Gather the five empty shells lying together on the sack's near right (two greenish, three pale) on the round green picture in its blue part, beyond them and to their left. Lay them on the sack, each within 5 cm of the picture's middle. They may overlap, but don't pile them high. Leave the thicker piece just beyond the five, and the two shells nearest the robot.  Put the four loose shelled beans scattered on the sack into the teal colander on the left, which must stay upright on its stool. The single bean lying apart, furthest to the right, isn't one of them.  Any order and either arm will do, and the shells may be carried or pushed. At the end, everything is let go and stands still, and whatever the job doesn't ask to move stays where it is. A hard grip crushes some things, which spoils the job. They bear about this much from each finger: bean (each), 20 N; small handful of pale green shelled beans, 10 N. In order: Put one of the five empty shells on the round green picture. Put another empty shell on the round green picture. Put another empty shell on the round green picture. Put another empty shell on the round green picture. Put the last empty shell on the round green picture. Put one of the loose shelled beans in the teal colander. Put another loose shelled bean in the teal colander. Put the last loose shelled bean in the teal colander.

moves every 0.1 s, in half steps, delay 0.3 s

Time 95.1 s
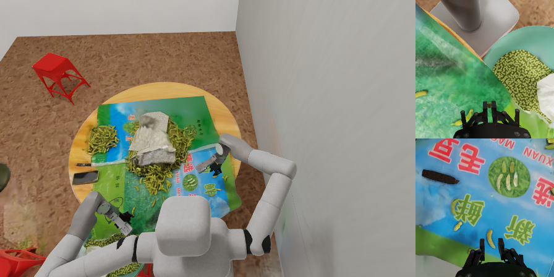C559 R508802374478596486446500584024e576705336 L391813302527595484441502419007e363726239

L452538385494444489500
L457566402495448493500
L479602439498468502500
L491626472498486510500
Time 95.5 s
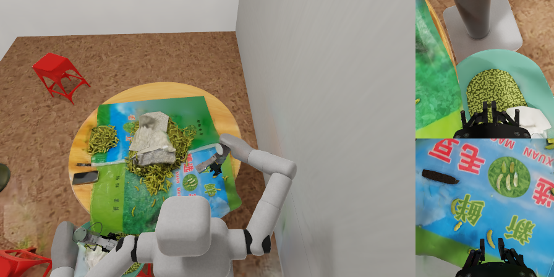C559 R508802374478596486446500584024e576705336 L381816277542590493479502402007e377725216

L506632501500494510500
L505634505500494510500
L507636507502494511500
L507636507502492511500
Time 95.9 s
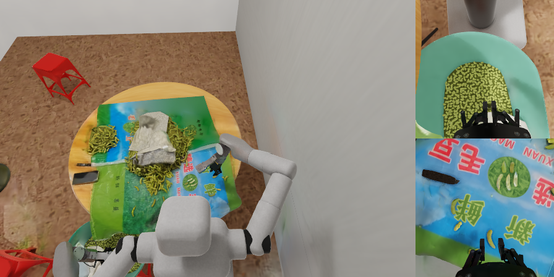C559 R508802374478596486446500584024e576705336 L375837265539592499498500400007e384732211

L507630507500492510500
L505626507500494510500
L505592507501496506500
L507560505502496502500
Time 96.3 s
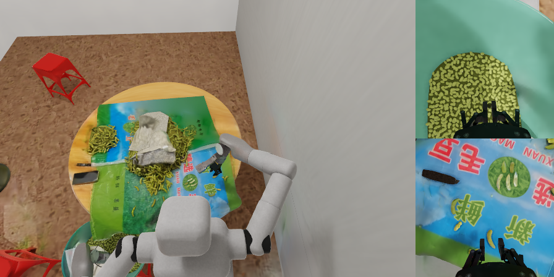C559 R508802374478596486446500584024e576705336 L375864265530595500502500400007e386748216

L501528506
L502510502
hold
hold
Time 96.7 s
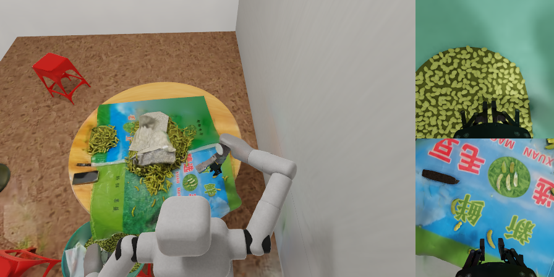C559 R508802374478596486446500584024e576705336 L376881266526596502504500400007e388758221

hold
L500500500500500502513
L500500500500500502513
L502500498500500500509
hold
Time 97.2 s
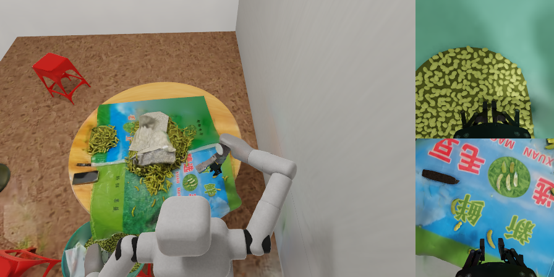C559 R508802374478596486446500584024e576705336 L376882266526597502505501400009e388759221

hold
hold
hold
L500472502501500496500
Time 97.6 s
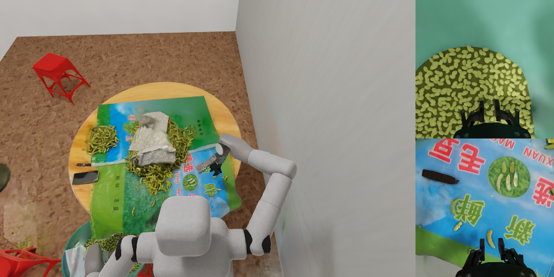C559 R508802374478596486446500584024e576705336 L376882266525597502505501400019e388759221

L500442502499500494500
L492400500500502492500
L493372503500502488500
L492360499500502488500
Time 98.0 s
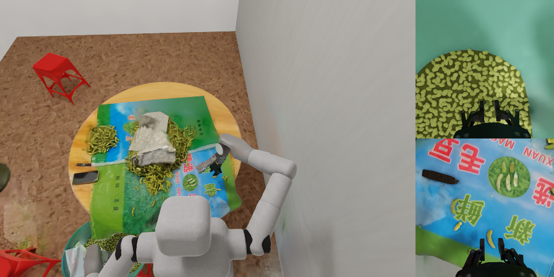C559 R508802374478596486446500584024e576705336 L377878266528596502506500400019e387756220

L492360499500504488500
L493360497500504488500
L492360499500504488500
L493364507498502487500e500434488
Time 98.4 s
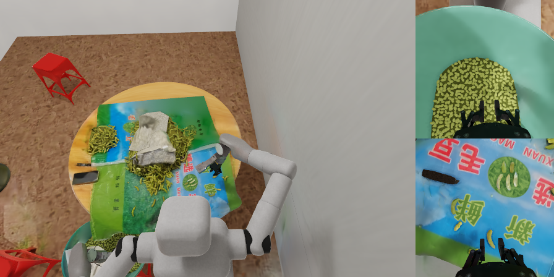C559 R508802374478596486446500584024e576705336 L377853267538593503506501400019e384741214

L493368517498502487500e499444496
L492400566502512502500
L491434600501524516500
L501464635503528517500
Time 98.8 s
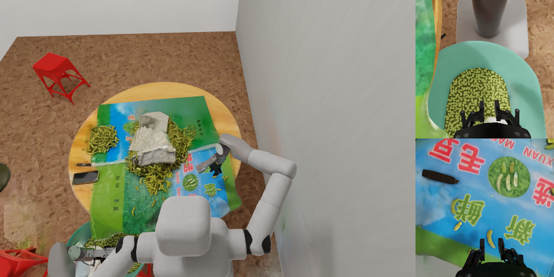C559 R508802374478596486446500584024e576705336 L378825269548588503506500400019e382727212

L500486640503526517500
L501496645505526519500e427526608
L501498647506524520500e435520618
L503498647506520520500
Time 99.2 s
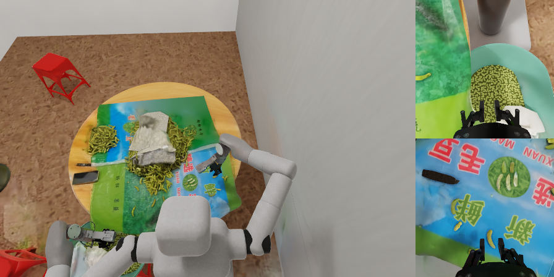C559 R508802374478596486446500584024e576705336 L376813288541591497493500400019e373724222

L501500647506518520500
L501502645506518520500
L500502642506518522500
L500502642504516521500
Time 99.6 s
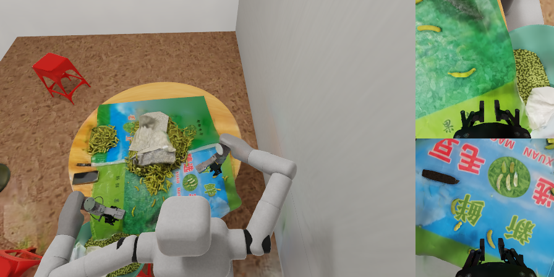C559 R508802374478596486446500584024e576705336 L376813317527596495479501402019e360725246

L500502642504516521500
L499514636506514522500
L500526628506512520500e548458647
L502528586503506515500e544466610
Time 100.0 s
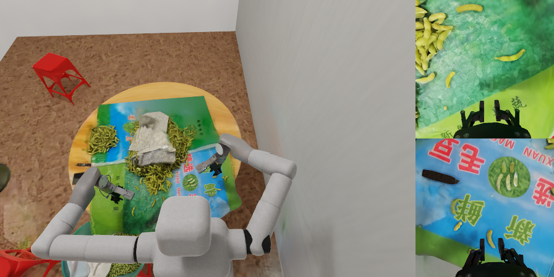C559 R508802374478596486446500584024e576705336 L376814345513599497468501405019e357719275

L492518555501504514500
L497510526
L500506508
hold
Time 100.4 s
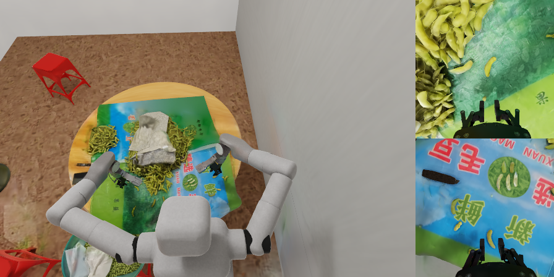C559 R508802374478596486446500584024e576705336 L376819367501600500462501407019e364713298

hold
hold
hold
hold
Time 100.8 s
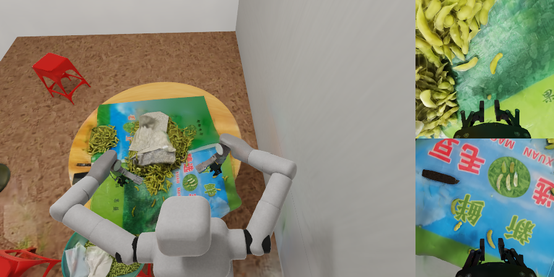C559 R508802374478596486446500584024e576705336 L376820369500600500462500407019e366713301

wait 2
L500502500
L500506498
L500508498
L500508498
L500506498
L498506498
L498508498
L498508500
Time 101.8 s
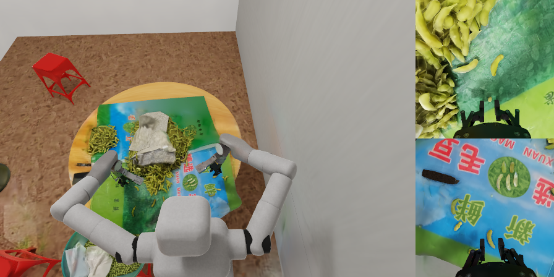C559 R508802374478596486446500584024e576705336 L376821369500600500462500407019e366714302

L500506500
L500506500
L500508500
L498508500
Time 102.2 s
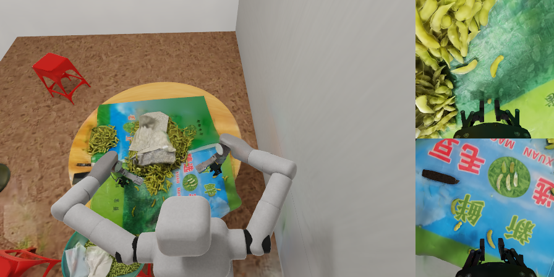C559 R508802374478596486446500584024e576705336 L376822369500600500462500407019e366714302

L498506500
L500506500e505494507
L500508500e505494507
L498506502
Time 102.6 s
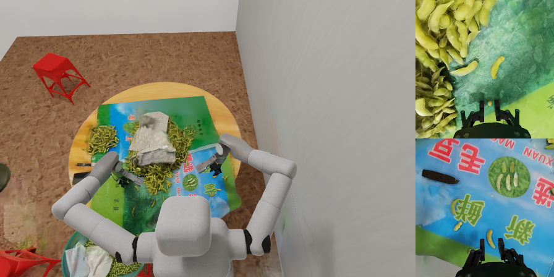C559 R508802374478596486446500584024e576705336 L376824369500600500462500407019e366715303

L500506502
L502508498
L500508498
L500500500
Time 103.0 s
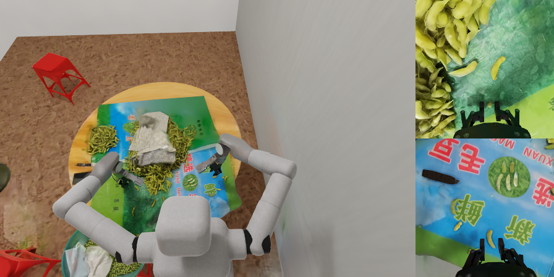C559 R508802374478596486446500584024e576705336 L376825369500600500462500407019e367714304

hold
L500498500
L500498498
hold
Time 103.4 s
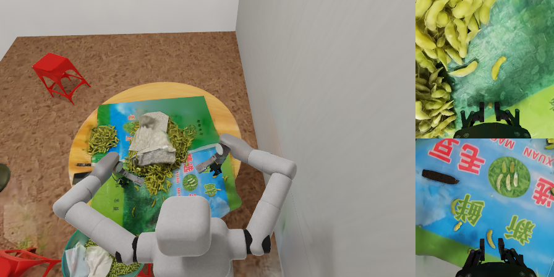C559 R508802374478596486446500584024e576705336 L376825369500600500462500407019e367714304

L500500498500500500489
L498504500500500500489
L498502500500500500493
hold
L500478498
L500456500
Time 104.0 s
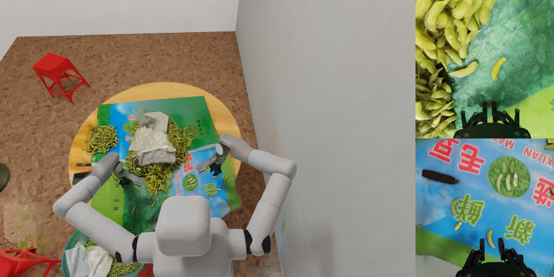C559 R508802374478596486446500584024e576705336 L376825369500600500462500407008e367714304

L499466504
L501486504
hold
hold
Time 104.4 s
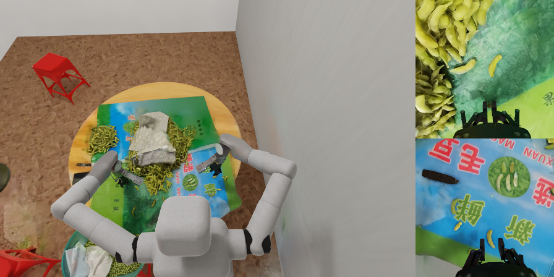C559 R508802374478596486446500584024e576705336 L376821368499600500462499407008e366713303

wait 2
L500478480
L498460459
L497462418500494492500
L498474384497488483500
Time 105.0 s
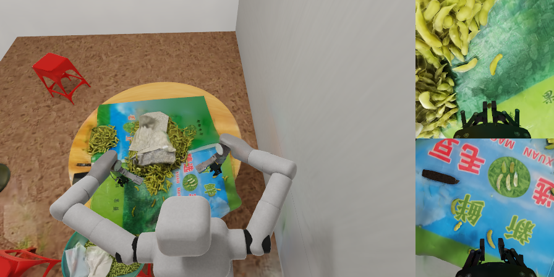C559 R508802374478596486446500584024e576705336 L376820368500600500462500408008e365713300

L498490361496484479500
L501496364496484477500
L503498364497484475500
L500498368497484475500
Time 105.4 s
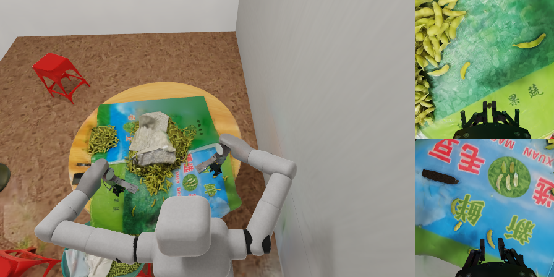C559 R508802374478596486446500584024e576705336 L374814349505600498466500406008e359715280

L500498368499482475500
L496502359494482478500
L491506352494484480500
L493506354495484483500
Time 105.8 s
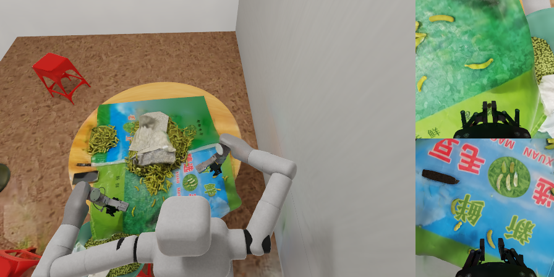C559 R508802374478596486446500584024e576705336 L374813322523597496476502403008e360729248

L493506354495484483500
L495508355495484483500
L491534366496484487500
L493558377496482489500
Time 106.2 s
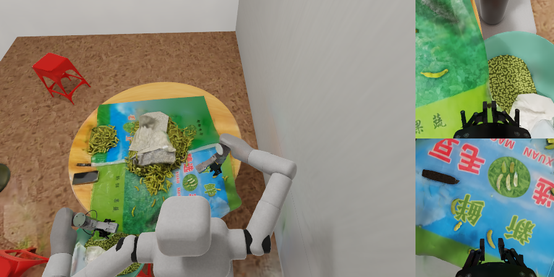C559 R508802374478596486446500584024e576705336 L374814293536593497486502401008e370727225

L499598420496486497500
L499626461498490510500
L507636495502494511500
L509636504502492511500
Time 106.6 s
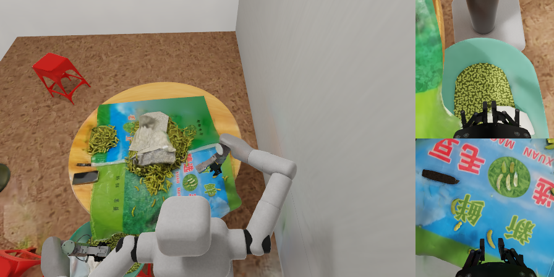C559 R508802374478596486446500584024e576705336 L372823268543590498496500400008e381726213

L507638507502492511500
L509638508502494511500
L507634507500494510500
L507630507500494508500
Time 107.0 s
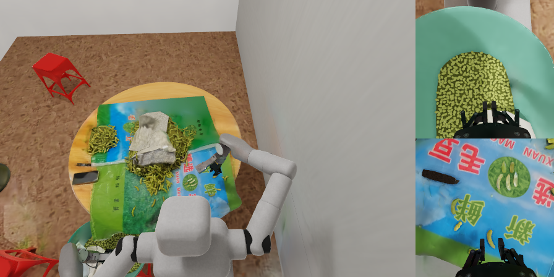C559 R508802374478596486446500584024e576705336 L371850265534594500501500400008e384740214

L505594507501496506500
L505562505501496504500
L501528506
L502510500
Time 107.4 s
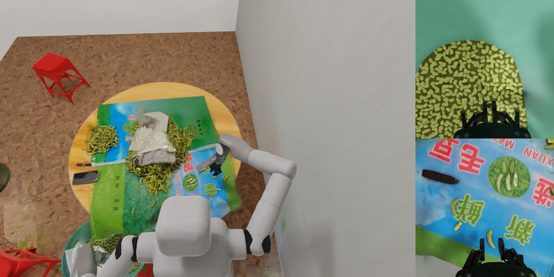C559 R508802374478596486446500584024e576705336 L371876265527596501504500400008e386755220

hold
hold
hold
hold
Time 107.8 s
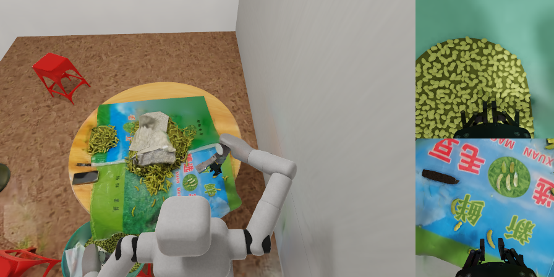C559 R508802374478596486446500584024e576705336 L372882266526597502505501400008e387759223

L500500502500500500517
L500500502500500500517
L500500500500500500512
hold
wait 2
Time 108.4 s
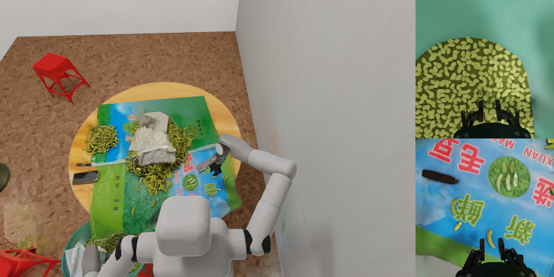C559 R508802374478596486446500584024e576705336 L372882266526597502505501400022e387759223

hold
L500468500499500496500
L502436500500500492500
L494390501500502488500
L496360497501502484500
L490346498501504484500
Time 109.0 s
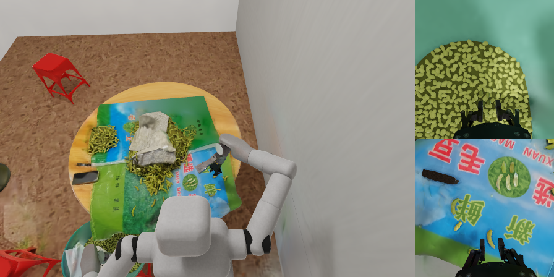C559 R508802374478596486446500584024e576705336 L373878266528596502506500400023e386756221

L493346495499504484500
L493354495499504486500
L493360493499504486500e499422484
L493398493500504490500e505450487
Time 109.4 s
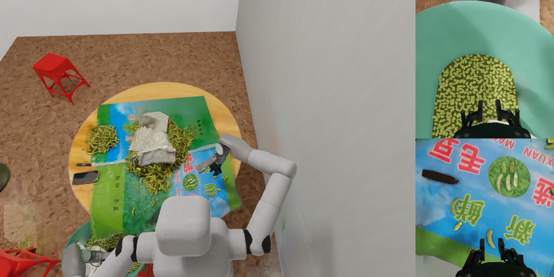C559 R508802374478596486446500584024e576705336 L373850268541591504507501400023e381740216

L493434497501502496500
L499470496
L498490498
hold
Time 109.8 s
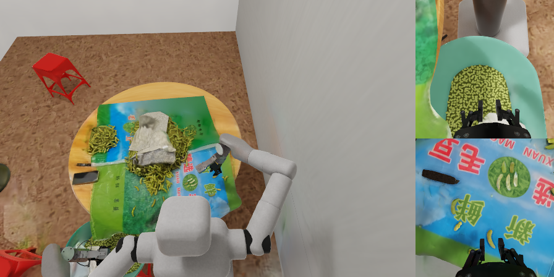C559 R508802374478596486446500584024e576705336 L373826267549587503506501400023e380727213

hold
hold
hold
hold
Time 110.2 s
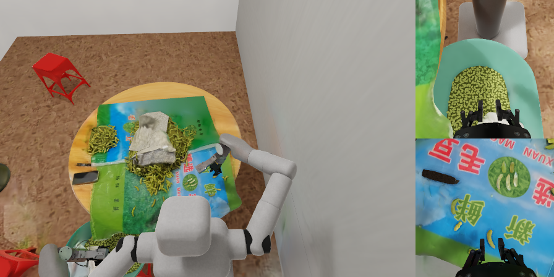C559 R508802374478596486446500584024e576705336 L372824267550587503505500400023e380725213

hold
hold
hold
hold
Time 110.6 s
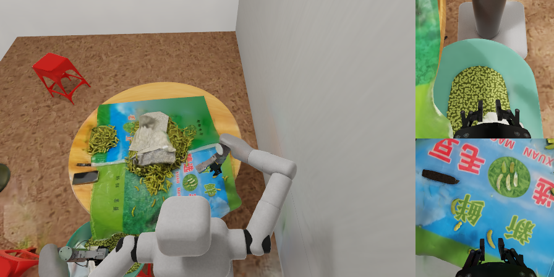C559 R508802374478596486446500584024e576705336 L372823267550587503505500400023e380725213

hold
hold
hold
hold
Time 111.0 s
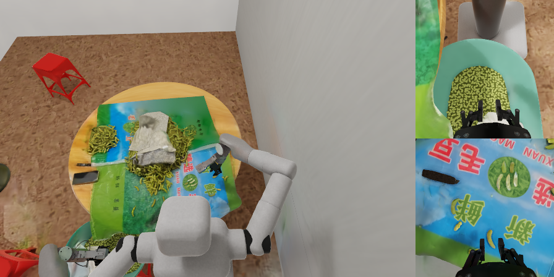C559 R508802374478596486446500584024e576705336 L372823267550587503505500400023e380725213

done
